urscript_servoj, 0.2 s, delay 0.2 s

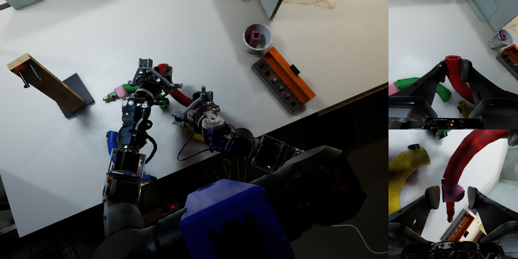R joints 5 15 -40 97 -28 21 -61, 287 -87 90, 62 -5 -78, 74 -30 61, 58. L joints -29 -7 40 64 -37 -4 29, 417 -27 126, 60 -56 -57, -52 -82 25, 30. Camera 93 12 919, 14 -6 -99, -41 -91 0
servoj([0.0889, 0.2605, -0.7029, 1.6892, -0.4927, 0.3652, -1.0585]) # right
rq_move(80) # right
servoj([-0.5057, -0.1165, 0.6970, 1.1178, -0.6516, -0.0685, 0.5011]) # left
rq_move(164) # left

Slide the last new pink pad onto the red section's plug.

servoj([0.0238, 0.2752, -0.6966, 1.8729, -0.4718, 0.3975, -1.1804]) # right
rq_move(81) # right
servoj([-0.5027, -0.1147, 0.6991, 1.1183, -0.6507, -0.0714, 0.4964]) # left
rq_move(255) # left
